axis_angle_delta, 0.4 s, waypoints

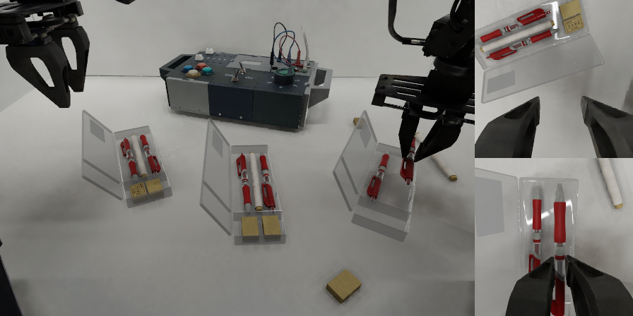R 241 -252 66, 16 -8 -98, -49 -87 -1, 10. L 247 231 172, 1 0 -100, -100 -4 -1, 39. Camera -104 13 312, 81 0 -59, -1 -100 0

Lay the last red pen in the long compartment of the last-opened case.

right position: -0.3 -0.5 -2.2; rotation: -0.34 0.34 -0.88 1.5; gripper: 0.0
left position: 0.0 0.0 0.0; rotation: 0.45 -0.58 -0.67 0.1; gripper: 3.9
